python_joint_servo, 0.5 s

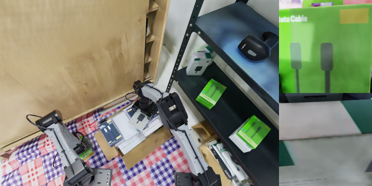R joints 32 159 122 -65 -10 63, 365 9 278, -27 3 -96, -52 -85 12, 89. L joints 41 177 48 57 -3 2, 184 420 71, 20 25 -95, 64 -77 -7, 92. Camera -8 31 1226, 49 1 -87, 4 -100 2
right.servo_j([0.556, 2.767, 2.125, -1.143, -0.171, 1.099])
right.gripper.move(0.089)
left.servo_j([0.708, 3.097, 0.839, 0.999, -0.059, 0.031])
left.gripper.move(0.092)

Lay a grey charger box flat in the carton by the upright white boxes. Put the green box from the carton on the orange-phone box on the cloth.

right.servo_j([0.554, 2.776, 2.125, -1.118, -0.189, 1.098])
right.gripper.move(0.067)
left.servo_j([0.694, 3.139, 0.893, 0.983, -0.076, 0.014])
left.gripper.move(0.067)
